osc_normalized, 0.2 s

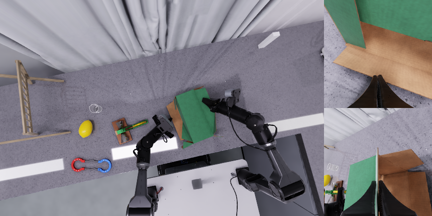R 479 -88 168, 57 63 -52, 14 -70 -70, 3. L 422 86 42, 39 -64 -66, -87 -50 -3, 0. Camera 430 129 867, 8 -1 -100, -20 -98 0

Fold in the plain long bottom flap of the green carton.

[0.002, -0.005, -0.001, 0.000, 0.000, 0.000, 1.00, 0.020, -0.085, 0.049, -0.034, -0.027, -0.006, 1.00]
